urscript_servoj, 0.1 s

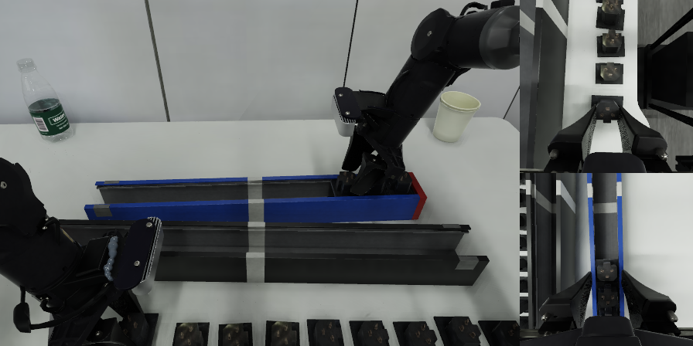R joints 9 126 -98 21 67 -89, 426 -157 76, -2 34 -94, 100 1 -2, 49. L joints -23 92 -35 -32 35 94, 202 145 37, -2 -33 -94, -100 1 2, 32. Camera 8 -5 435, 76 -1 -65, -1 -100 0
servoj([0.1622, 2.1922, -1.7163, 0.3633, 1.1633, -1.5601]) # right
rq_move(131) # right
servoj([-0.4034, 1.5983, -0.6187, -0.5501, 0.6094, 1.6362]) # left
rq_move(174) # left

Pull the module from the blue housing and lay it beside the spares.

servoj([0.1751, 2.1837, -1.7332, 0.3726, 1.1750, -1.5623]) # right
rq_move(133) # right
servoj([-0.4086, 1.6073, -0.6098, -0.5611, 0.5946, 1.6411]) # left
rq_move(201) # left
